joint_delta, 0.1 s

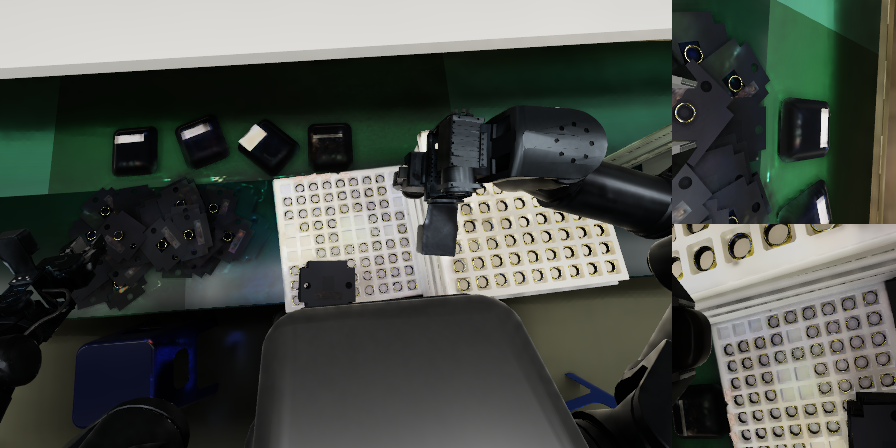R joints -53 -53 64 -129 29 -14 93, 347 -134 266, 17 2 -99, 14 99 4, 44. L joints 64 56 36 -107 64 19 -2, 304 556 125, 71 4 -70, 6 -100 0, 40. Camera 155 25 870, 20 -1 -98, -7 -100 0

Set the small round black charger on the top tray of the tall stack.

R511468475438481527534486 L500500500500500500500501
